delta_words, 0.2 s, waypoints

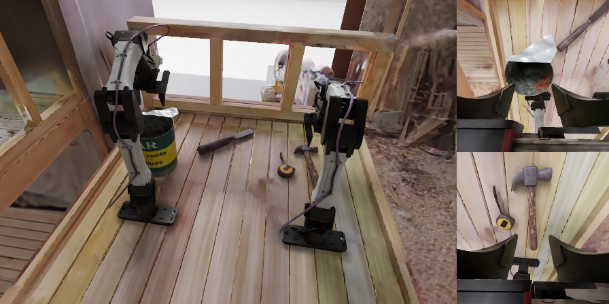R 349 651 880, 0 95 31, 100 2 -4, 71. L -276 489 913, 8 89 44, 99 -2 -14, 87. Camera 781, 0 62 78, 100 0 0

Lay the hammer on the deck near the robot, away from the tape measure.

R left 2 down 30 away 19 tipnear 1 ccw 1 tipright 1 close 1
